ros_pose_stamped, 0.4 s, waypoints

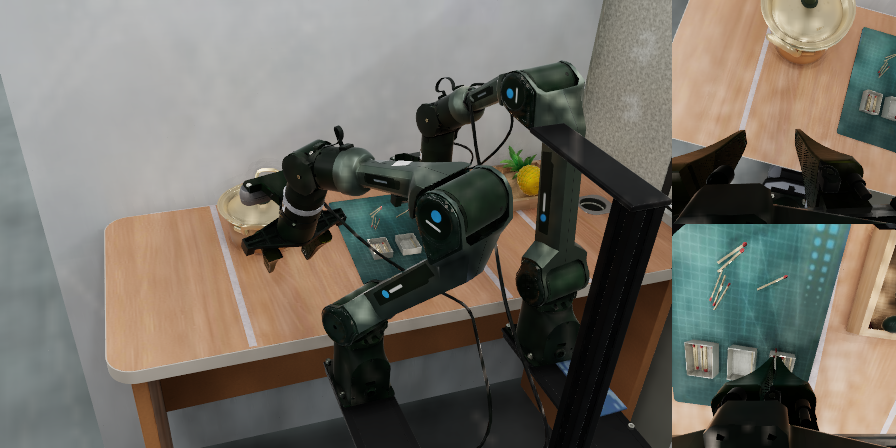R 305 -85 37, 2 1 -100, 11 -99 0, 1. L 168 219 112, 37 10 -92, 27 -96 0, 60. Camera -690 379 734, 81 -23 -54, -27 -96 0
right_pose: {position: {x: 0.3055, y: -0.0852, z: 0.0374}, orientation: {x: -0.998, y: -0.057, z: -0.009, w: 0.003}}
right_gripper: {position: 0.0006}
left_pose: {position: {x: 0.1676, y: 0.2188, z: 0.1116}, orientation: {x: -0.971, y: -0.135, z: -0.197, w: 0.027}}
left_gripper: {position: 0.0602}

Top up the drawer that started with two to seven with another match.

right_pose: {position: {x: 0.2960, y: -0.0858, z: 0.0421}, orientation: {x: -1.000, y: 0.016, z: -0.020, w: 0.008}}
right_gripper: {position: 0.0000}
left_pose: {position: {x: 0.1675, y: 0.2188, z: 0.1117}, orientation: {x: -0.971, y: -0.134, z: -0.196, w: 0.027}}
